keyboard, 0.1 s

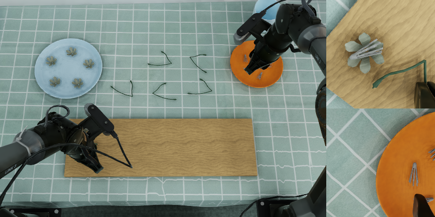R 258 780 409, -10 99 10, 70 0 72, 14. L -170 819 178, 5 100 5, 67 0 -75, 1. Camera 847, 2 94 34, 100 -2 0

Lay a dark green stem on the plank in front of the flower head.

L> a1 x1
